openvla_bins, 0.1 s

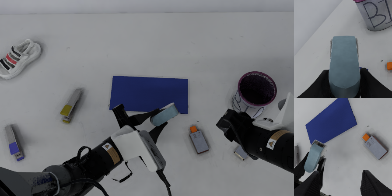R 159 60 709, -38 -15 92, 71 59 39, 38. L 21 48 827, 71 -48 51, 51 86 9, 27. Camera 868, 0 -44 -90

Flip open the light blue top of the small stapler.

118 125 132 115 125 134 109 128 128 128 128 128 128 43
